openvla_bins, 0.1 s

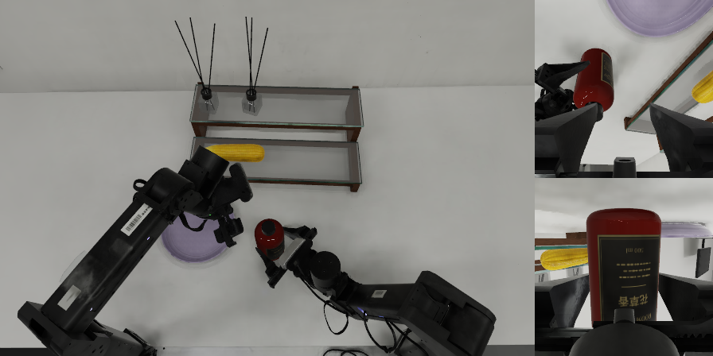R 5 152 866, -73 -44 51, -65 68 -35, 69. L -74 78 770, 36 25 90, -37 -84 39, 57. Camera 906, -2 -47 -88

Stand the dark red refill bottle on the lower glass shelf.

128 121 117 128 129 129 82 120 127 130 128 122 110 165
